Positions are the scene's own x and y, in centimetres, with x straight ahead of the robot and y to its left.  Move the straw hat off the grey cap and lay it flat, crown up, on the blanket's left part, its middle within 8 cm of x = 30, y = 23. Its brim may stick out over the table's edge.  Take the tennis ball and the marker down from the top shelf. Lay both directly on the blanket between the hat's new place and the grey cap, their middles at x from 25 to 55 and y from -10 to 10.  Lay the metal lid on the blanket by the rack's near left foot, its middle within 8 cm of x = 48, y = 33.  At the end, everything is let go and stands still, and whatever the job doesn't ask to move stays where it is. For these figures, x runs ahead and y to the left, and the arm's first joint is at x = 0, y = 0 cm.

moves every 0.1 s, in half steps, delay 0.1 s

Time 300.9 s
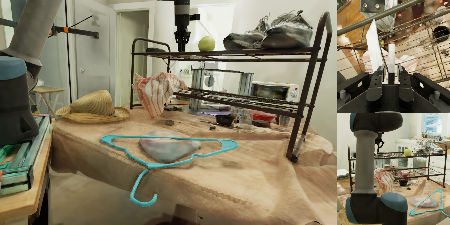C513 R512477497509598520545514412024

R501514503
R501514503
R499514502
R499514502
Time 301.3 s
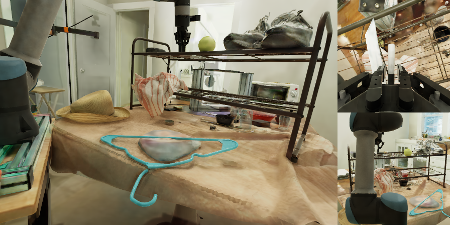C513 R513478497509598520545514412024

R498514503
R498512503
R500512504
R501512503
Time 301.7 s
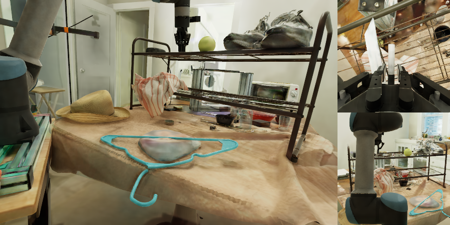C513 R513479497509598520545514412024

R501512503
R499512502
R499510502
R499508502
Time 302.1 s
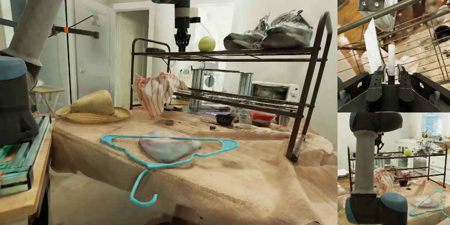C513 R513480498509598520545514412024

R499506502
R499506502
R498504499
hold
hold
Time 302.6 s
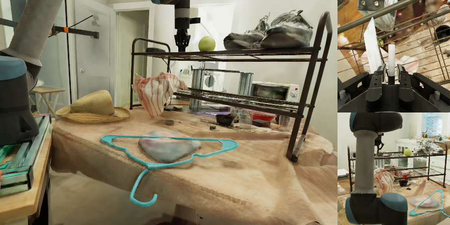C513 R513481498509598520545514412024

hold
hold
hold
hold
R500496500500500500476
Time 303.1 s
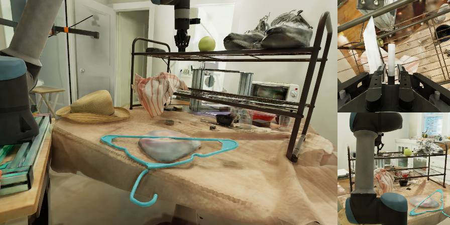C513 R512482498509598520545514412024

R500496500500500500476
R500498500500500500476
hold
R502498501500500500487
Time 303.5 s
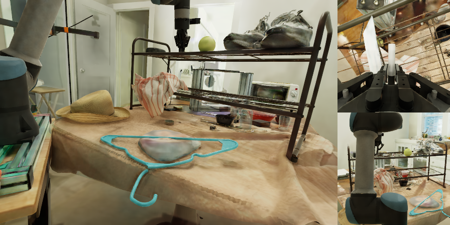C513 R512482498509598520545514412014

R502498501500500500486
R502498501500500500486
hold
hold
hold
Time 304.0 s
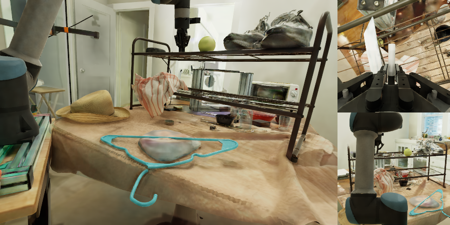C513 R512481498509598520545514412014

hold
R497492498
R495480497
R491468495
R490458494
R490450494
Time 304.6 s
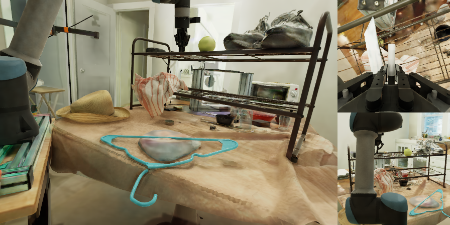C513 R512480497508598520545514412014

R488446493
R488446493
R491456495
R493468496
